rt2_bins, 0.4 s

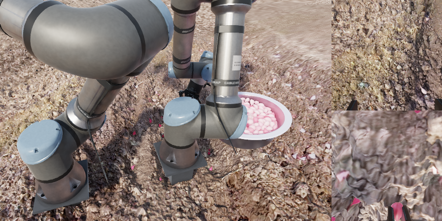R 346 -378 49, -1 37 -93, -66 -70 -28, 12. L 372 265 532, 47 -1 -88, 0 -100 1, 88. Camera -505 9 753, 75 -25 -61, -31 -95 0

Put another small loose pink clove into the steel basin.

0 128 128 132 128 128 128 254 128 128 128 128 128 128 0
